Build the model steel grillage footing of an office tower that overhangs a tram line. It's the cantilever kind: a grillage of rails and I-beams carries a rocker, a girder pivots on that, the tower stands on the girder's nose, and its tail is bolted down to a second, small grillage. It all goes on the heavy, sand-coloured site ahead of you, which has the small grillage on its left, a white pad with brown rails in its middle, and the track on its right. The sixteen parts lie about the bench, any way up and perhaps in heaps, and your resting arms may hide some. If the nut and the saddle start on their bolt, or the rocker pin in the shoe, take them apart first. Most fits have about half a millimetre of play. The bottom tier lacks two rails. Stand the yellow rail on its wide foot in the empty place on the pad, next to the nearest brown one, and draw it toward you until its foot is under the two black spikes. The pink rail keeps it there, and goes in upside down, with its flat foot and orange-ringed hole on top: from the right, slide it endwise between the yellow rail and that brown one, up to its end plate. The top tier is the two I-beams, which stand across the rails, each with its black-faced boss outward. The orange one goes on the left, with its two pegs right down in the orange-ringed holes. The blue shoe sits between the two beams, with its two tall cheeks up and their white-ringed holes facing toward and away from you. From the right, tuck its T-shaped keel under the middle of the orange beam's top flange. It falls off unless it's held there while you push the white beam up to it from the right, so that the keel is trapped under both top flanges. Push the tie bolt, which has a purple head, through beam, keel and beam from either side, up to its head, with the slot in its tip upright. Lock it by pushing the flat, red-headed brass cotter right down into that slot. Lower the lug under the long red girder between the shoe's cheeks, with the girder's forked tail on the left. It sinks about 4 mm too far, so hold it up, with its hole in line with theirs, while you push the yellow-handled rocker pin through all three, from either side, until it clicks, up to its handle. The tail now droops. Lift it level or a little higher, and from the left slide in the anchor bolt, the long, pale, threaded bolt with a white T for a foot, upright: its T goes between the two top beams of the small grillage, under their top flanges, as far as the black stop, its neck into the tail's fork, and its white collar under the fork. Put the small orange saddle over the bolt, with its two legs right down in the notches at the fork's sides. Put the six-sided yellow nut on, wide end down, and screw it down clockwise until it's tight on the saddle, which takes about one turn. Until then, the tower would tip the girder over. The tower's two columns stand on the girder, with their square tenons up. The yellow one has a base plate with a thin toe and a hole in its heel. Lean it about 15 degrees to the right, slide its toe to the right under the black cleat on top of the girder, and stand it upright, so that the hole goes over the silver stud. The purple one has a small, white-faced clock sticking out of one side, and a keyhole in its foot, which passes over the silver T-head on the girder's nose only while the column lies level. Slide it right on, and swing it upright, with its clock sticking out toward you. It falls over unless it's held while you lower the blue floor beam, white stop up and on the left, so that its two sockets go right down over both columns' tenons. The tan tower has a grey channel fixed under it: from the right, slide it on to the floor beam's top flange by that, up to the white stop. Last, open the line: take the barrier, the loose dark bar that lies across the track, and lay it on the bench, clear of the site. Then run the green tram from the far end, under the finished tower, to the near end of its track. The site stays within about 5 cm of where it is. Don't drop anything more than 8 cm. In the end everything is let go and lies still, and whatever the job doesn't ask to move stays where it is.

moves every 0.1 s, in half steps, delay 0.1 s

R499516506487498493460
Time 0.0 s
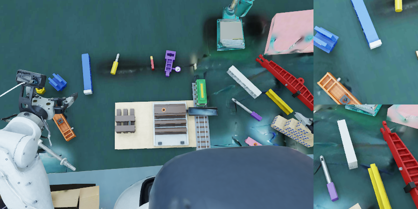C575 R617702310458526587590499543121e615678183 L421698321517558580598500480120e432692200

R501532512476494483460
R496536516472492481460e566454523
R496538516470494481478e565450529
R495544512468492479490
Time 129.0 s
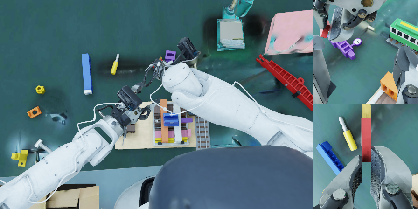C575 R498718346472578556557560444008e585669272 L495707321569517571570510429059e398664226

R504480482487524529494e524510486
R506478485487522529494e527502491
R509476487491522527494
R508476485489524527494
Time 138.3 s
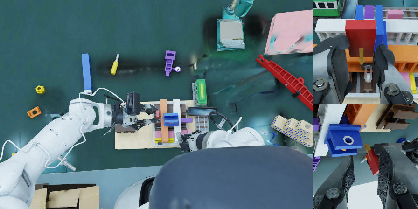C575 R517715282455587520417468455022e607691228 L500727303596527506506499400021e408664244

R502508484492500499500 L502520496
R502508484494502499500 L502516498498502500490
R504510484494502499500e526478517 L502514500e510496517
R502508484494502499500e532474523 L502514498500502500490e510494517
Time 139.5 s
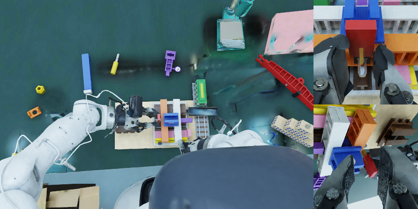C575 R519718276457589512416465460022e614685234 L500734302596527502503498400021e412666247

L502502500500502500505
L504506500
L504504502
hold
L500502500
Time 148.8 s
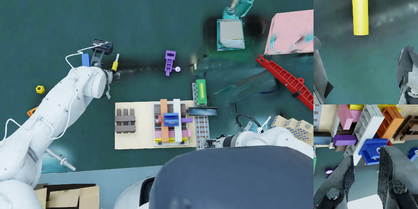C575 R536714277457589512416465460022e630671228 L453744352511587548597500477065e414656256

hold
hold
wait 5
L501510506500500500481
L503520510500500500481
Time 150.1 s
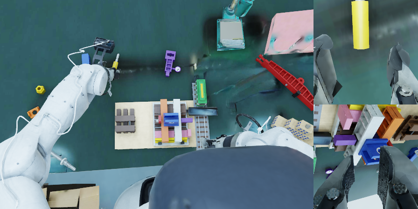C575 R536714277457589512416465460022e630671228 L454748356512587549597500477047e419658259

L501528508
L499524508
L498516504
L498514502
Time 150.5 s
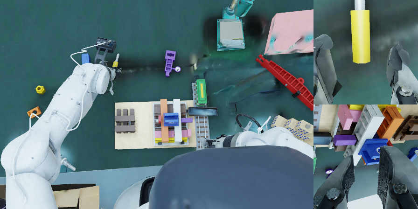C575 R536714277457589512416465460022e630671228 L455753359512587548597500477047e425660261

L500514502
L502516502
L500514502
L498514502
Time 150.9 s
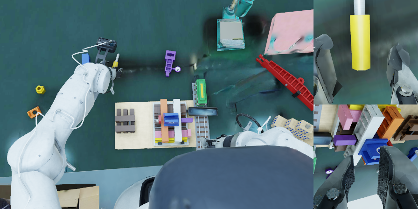C575 R536714277457589512416465460022e630671228 L455755360512587548597500477047e428661262

L498514502
L500510500
L498506498
L498504498500500502460
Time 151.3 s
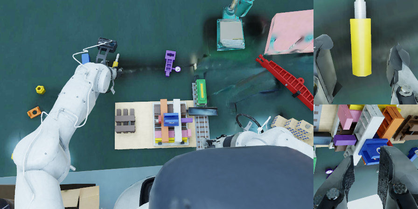C575 R536714277457589512416465460022e630671228 L455756360512587548597500477047e430661262

L498504498500500502460
L500504498500500500468
L498504498500500500483
L498504498500500500483
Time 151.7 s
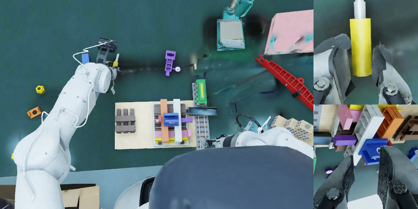C575 R536714277457589512416465460022e630671228 L455756360511587548597500477018e430662262

L498504496500500500483
L498504496
L498502496
L498502498
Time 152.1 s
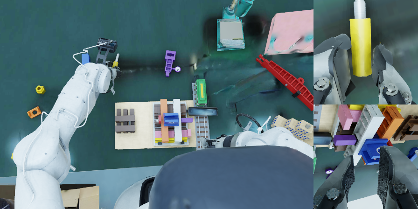C575 R536714277457589512416465460022e630671228 L455756360511587549597500477018e430662262

L498504498
hold
L500502498
L500502498
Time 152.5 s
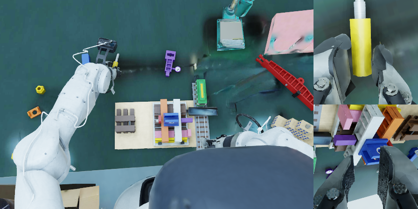C575 R536714277457589512416465460022e630671228 L455756360512587549597500477018e430662262

L498502498
L498502496
L500502496
L500504498
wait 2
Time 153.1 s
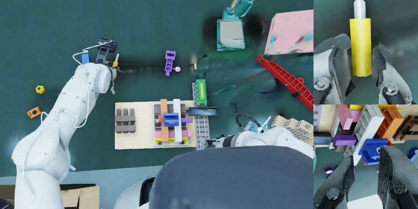C575 R536714277457589512416465460022e630671228 L455756360511587549597500477018e430662262

L498502496
L498502496
L498502498
L498482496
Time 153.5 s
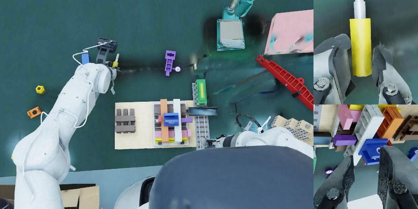C575 R536714277457589512416465460022e630671228 L455756360512587549597500477018e429661262

L499462494
L489432491
L480416484500504500490
L462430476502508500490
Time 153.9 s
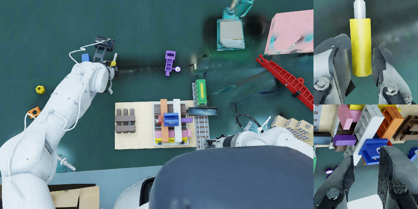C575 R536714277457589512416465460022e630671228 L453748357511587547597500477018e420658260

L455450471502510500490
L448464462500508500490
L466476478e463492470
L464486476500506500490e467496468
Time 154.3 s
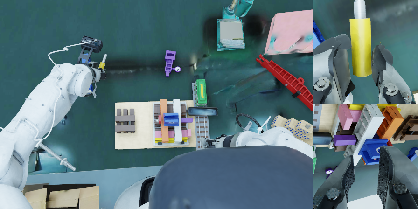C575 R536714277457589512416465460022e630671228 L443738352513587547596501472018e407652253

L458492463500510498490
L436492457500508500490
L461494472
L463496474500506500490
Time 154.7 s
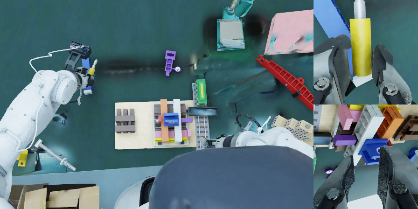C575 R536714277457589512416465460022e630671228 L433737344516587546594500467018e399650245

L455498465502510498490
L434502457502508500490
L459504468
L461508470498506502490
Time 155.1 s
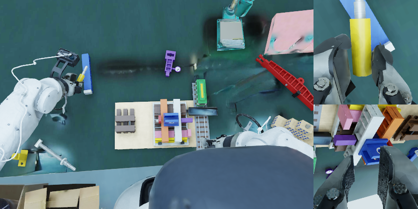C575 R536714277457589512416465460022e630671228 L424736338519587546592500462018e393647238

L456510463500510500490
L434514457500508502490
L455512469e489502473
L461520474500504500490e494508479
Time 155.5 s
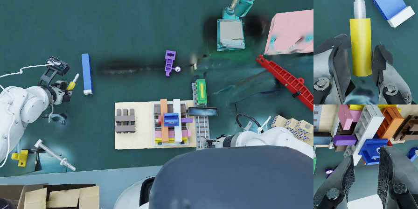C575 R536714277457589512416465460022e630671228 L416738331522587545590500456018e390645234

L459528470500508498490
L445534464
L459526474498504502490
L476528481
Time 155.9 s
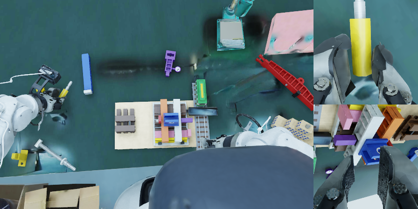C575 R536714277457589512416465460022e630671228 L408743326525587544588499452018e389646231

L485528490
L493530491
L493524493
L493520493
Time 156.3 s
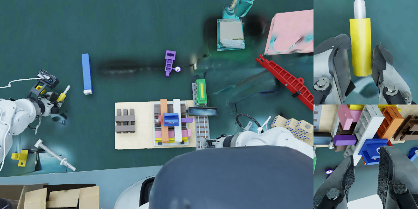C575 R536714277457589512416465460022e630671228 L405749324525587543587500451018e390648231

L495516493
L496514496
L496514496
L496514496
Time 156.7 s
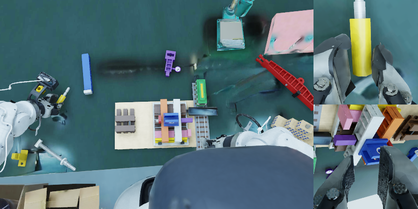C575 R536714277457589512416465460022e630671228 L404751323525587543587500451018e391649231

L496514496500502500490
L498508496
L500504498
hold
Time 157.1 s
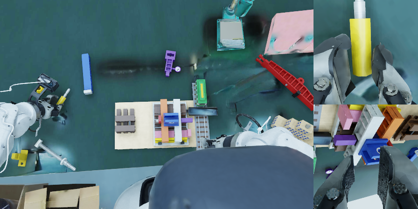C575 R536714277457589512416465460022e630671228 L404753323525587543587500450018e391650232

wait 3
L498506498
L498510498
L500514498
L500514498
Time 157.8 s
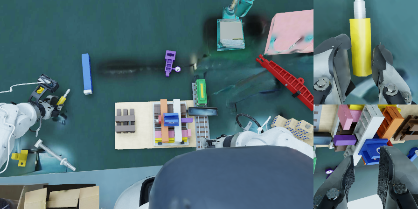C575 R536714277457589512416465460022e630671228 L403754323525587543587500450018e392651232

L500512498
L500510498
L502506498
hold
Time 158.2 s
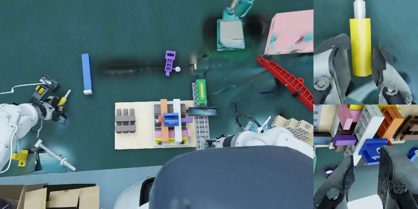C575 R536714277457589512416465460022e630671228 L404756323525587543587500450018e393652233

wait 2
L500502500498500500529
L500502500498500500529
L500500500500500500523
L500498502500500500506
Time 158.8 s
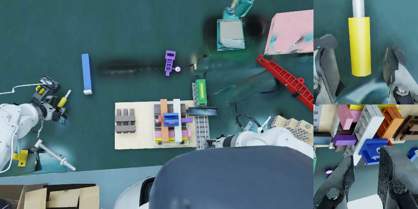C575 R536714277457589512416465460022e630671228 L404757322525587542587499450045e393652233

hold
hold
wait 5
R523506510501488490518 L497488494
R546514523502474480518 L493476489
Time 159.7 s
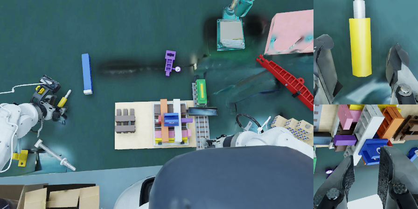C575 R537715277458590510417466456029e630670229 L404756322525587542587499450045e392651232

R559516534503472476511 L488464485
R557516532503472476500 L488458485
R557516532503472476500e508466539 L488444485
R555516532503472474500e508464539 L489432487
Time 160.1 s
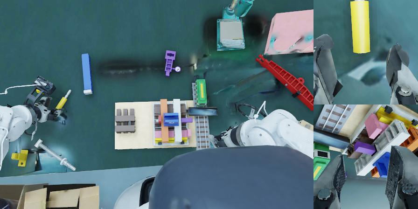C575 R549719283472596504424481438040e631666235 L401748318525587541587499450045e388646228

R559516532503470474500 L494454495
R557516530503470476500 L500484502
R557516530503472476500
R555516530503472476500e506456537
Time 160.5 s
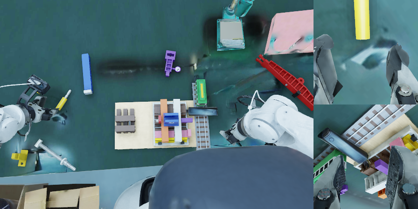C575 R561722289489599502438495422040e632661241 L400742317525587542587499450045e386642225

R559516532503472474500e506452539
R559514532503470474500
R557514532503470474500
R557516530503472474500
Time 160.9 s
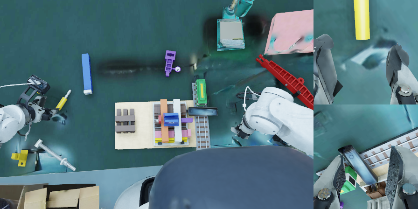C575 R571725294505600503454505411040e633654247 L400742317525587542587499450045e386642225

R557514530503472474500
R555514528501470476500
R555516530501470476500
R555516530503472474500
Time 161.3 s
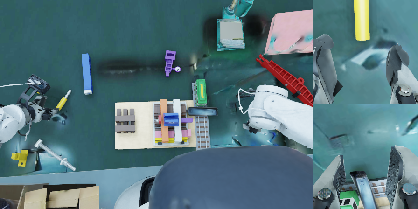C575 R584729301524597508480513403040e632650250 L400742318525587542587499450045e386642225

R555516528503472474500
R554516526501470476500
R554518526501470476500e499484510
R554518526501472476500e499482510
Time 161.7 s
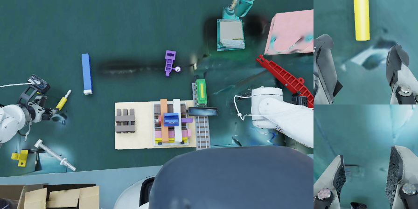C575 R595733307538591517504516401040e632649252 L400742318525587542587499450045e386642225

R557514528501470474500
R555514528503470476500
R556518526501472476500
R558520522501472476500
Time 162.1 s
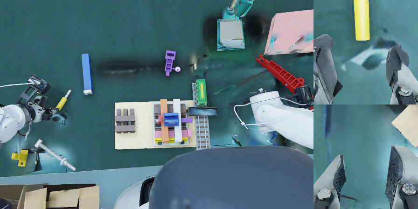C575 R606735313548583527526516405040e632647252 L400742318525587542587499450045e386642225

R554520522501472476500
R556520520499472476500e502492502
R552518522498474478500e502488504
R546510521500478480500
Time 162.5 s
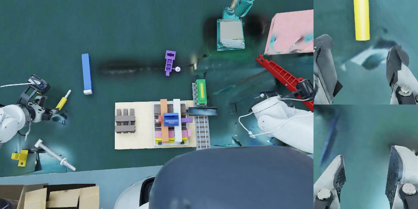C575 R616738318554574539548510413040e633647251 L400742318525587542587499450045e386642225

R537510516502482484500
R522508504501492492500
R518506502499494492500
R517506508499490492500
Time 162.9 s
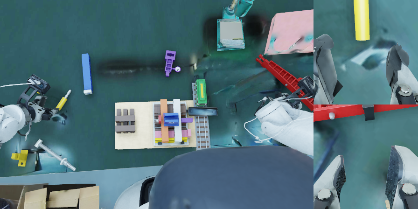C575 R623740322557569546558506419040e633646251 L400742318525587542587499450045e386642225

R517508506499490492500e497488510
R515504506501492494500e497486512
R513500509501494494500
R513502509501494494500
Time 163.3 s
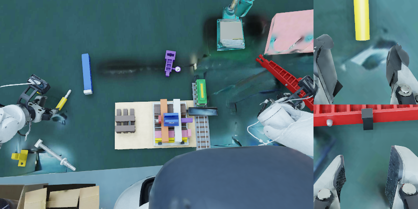C575 R626741323557566549564503423040e633645252 L400742318525587542587499450045e386642225

R511504507501494494500
R512504505501494494500
R506502503
Re497492508
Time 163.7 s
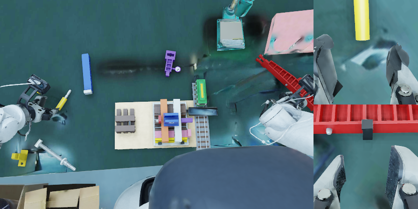C575 R628741324557563552566501425040e632645253 L400742318525587542587499450045e386642225

Re497492508
R498498504
hold
hold
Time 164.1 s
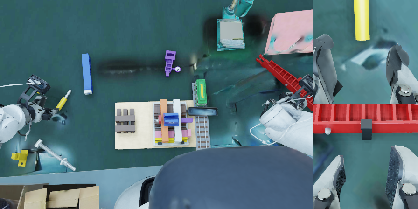C575 R628742324557563552567501426040e632644254 L400742318525587542587499450045e386642225

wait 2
R513514511
R524526521
R521520512
R517518510
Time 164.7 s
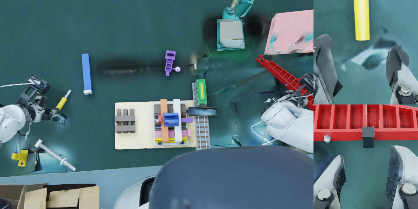C575 R631744327557563552567501425040e631645255 L400742318525587542587499450045e386642225

R515520514
R517518512
R513514509
R508510505
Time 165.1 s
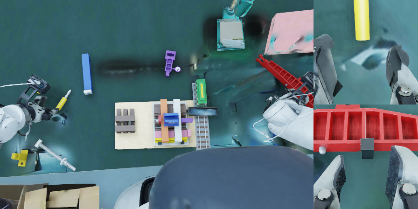C575 R634748330557563552567501425040e629646257 L400742318525587542587499450045e386642225

R506510503
R506512505e491496513
R508512505e491496513
R505504507
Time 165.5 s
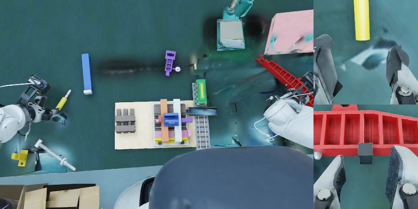C575 R635750331557563552567501425040e628646258 L400742318525587542587499450045e386642225

R506504505
R505506507
R504506502
R500504498
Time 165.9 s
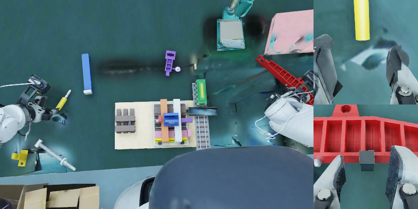C575 R637750332558563552567501425040e627646259 L400742318525587542587499450045e386642225

R498502498498500500461
R498502498498500500461
R498502500498500500475
R500502500500500500488
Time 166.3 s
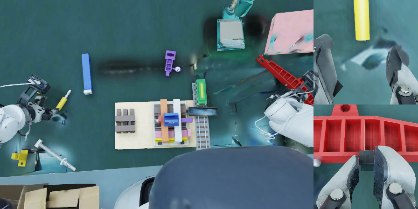C575 R637751332558563552567500425014e627646260 L400742318525587542587499450045e386642225

R500502498500500502488
R500502498500500502488
hold
hold
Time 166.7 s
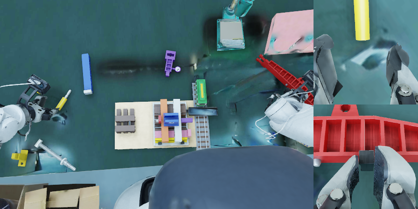C575 R637751332557563552566501425014e627646259 L400742318525587542587499450045e386642225

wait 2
R496486498 L524482503495500493515
R494474495 L548464507490498485515
R498464502 L559450516490500483509
R484442502502496498490 L570442519486500480500
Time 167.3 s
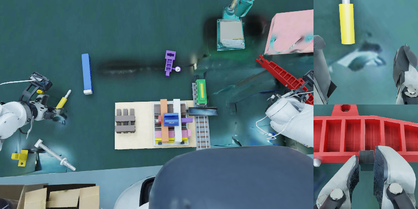C575 R636747331557565551567500425014e630643257 L407737318532588536587488452060e386641226

R468422501504492500490 L584432521484498476500
R437424507510478505490 L590428524485498474500
R419432510514468505490 L586430521485498474500
R421450502510470505490 L574438520486498478500
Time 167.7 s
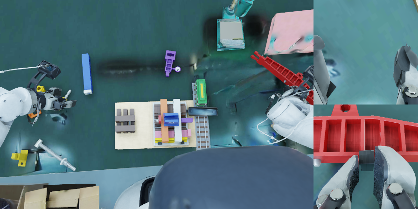C575 R624733331547563562577506436014e634638252 L425724320547585525584466457060e388641231

R434460501508474505490 L560448518488500483500
R437462503510476505490 L557452516490500485500e514514522
R461476504506486503490 L531470513495498491500e509512511
R461476504506486503490 L535472510493498489500
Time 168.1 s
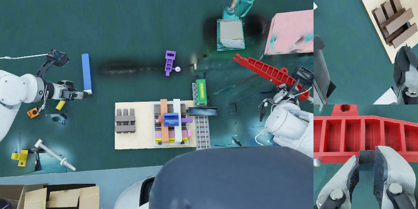C575 R612727331534561571585511449014e637635249 L436715323556581519580455461060e390642235

R447468505508480503490 L548466507488498485500
R433462505510476505490 L559452516490498483500
R461476504508486503490 L531472511495498491500
R463476504506486503490 L533472510495500489500
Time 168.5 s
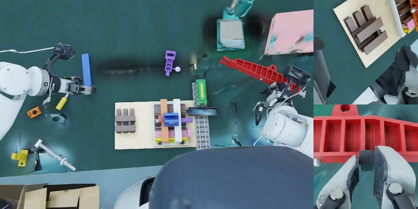C575 R601722331523558578591516462014e638634247 L445708324563577514576444466060e392643239

R447468505508480503490 L547462509490498485500
R433458505510476505490 L557452516488498483500
R461474504506486503490 L533470512493500491500
R463474504508486503490 L533470512495498491500
